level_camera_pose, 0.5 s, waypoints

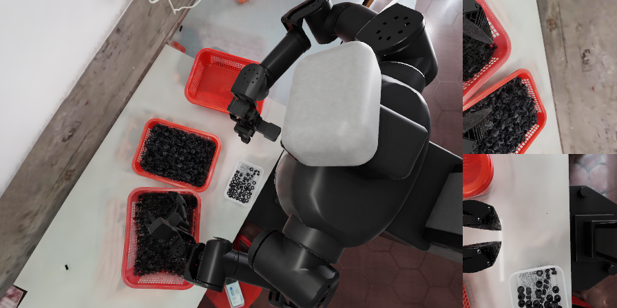R 71 997 188, 15 98 -15, -51 -5 -86, 15. L -268 903 -58, -57 58 59, 72 1 69, 92. Camera 1123, 0 99 12, 100 0 0
R518749297515598485449495414015 L433726236443558559572501569092

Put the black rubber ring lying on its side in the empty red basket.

R518754285520597485413510452019
